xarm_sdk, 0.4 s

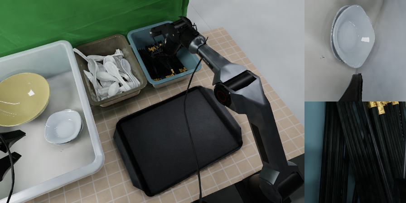R 574 -205 58, 36 3 -93, 8 -100 0, 5. L 324 322 196, 57 -45 -68, 39 -59 71, 70. Camera 85 38 676, 44 -16 -89, -35 -94 0
right.set_servo_cartesian([574.4, -204.9, 57.7, -180.0, -21.0, 4.7])
right.set_gripper_position(43)
left.set_servo_cartesian([323.9, 321.8, 196.4, 133.8, -9.4, 42.9])
left.set_gripper_position(596)

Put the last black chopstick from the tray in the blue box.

right.set_servo_cartesian([574.9, -201.9, 48.2, -180.0, -20.7, 5.2])
right.set_gripper_position(151)
left.set_servo_cartesian([323.9, 321.7, 196.4, 133.8, -9.4, 42.9])
left.set_gripper_position(597)
